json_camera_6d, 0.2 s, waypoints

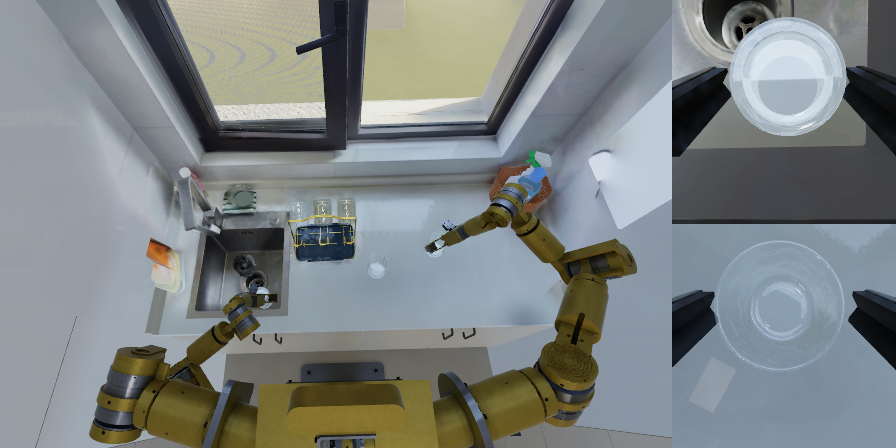R 364 66 1223, -11 22 97, 86 -47 21, 87. L -295 287 1354, 0 14 99, 100 0 0, 78. Camera 1189, -2 -45 -89
{"right": {"position": [0.364, 0.066, 1.223], "rotation": [-0.502, -0.854, 0.138, 0.858, -0.470, 0.210], "gripper": 0.087}, "left": {"position": [-0.295, 0.287, 1.354], "rotation": [-0.002, -0.991, 0.137, 1.000, -0.002, -0.002], "gripper": 0.078}}

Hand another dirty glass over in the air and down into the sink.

{"right": {"position": [0.363, 0.070, 1.231], "rotation": [-0.500, -0.855, 0.142, 0.858, -0.465, 0.218], "gripper": 0.047}, "left": {"position": [-0.294, 0.287, 1.353], "rotation": [-0.003, -0.990, 0.138, 1.000, -0.003, -0.003], "gripper": 0.080}}
